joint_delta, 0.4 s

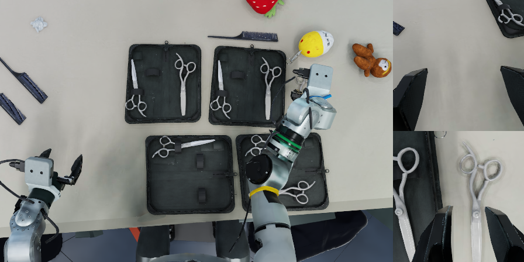R joints -75 -11 -54 33 -86 69 61, 376 -319 49, 50 -15 -85, -28 -96 0, 34. L joints 27 57 47 -32 -58 50 -13, 267 273 92, 81 -22 -54, -26 -97 0, 70. Camera 152 -9 845, 19 -4 -98, -9 -100 2

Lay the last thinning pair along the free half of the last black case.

R500473483525516480486501
